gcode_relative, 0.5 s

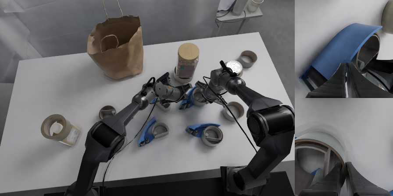R 344 -259 42, 0 0 -100, -80 -60 0, 4. L 369 -154 71, 12 -66 -74, 10 -73 67, 0. Camera 15 14 871, 42 1 -91, -11 -99 -6

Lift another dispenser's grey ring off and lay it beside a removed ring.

T1 G91 G1 X-8.0 Y-1.1 Z6.0 A0.3 B-0.1 C-10.4 S0.0
T2 G91 G1 X-0.3 Y-0.2 Z0.1
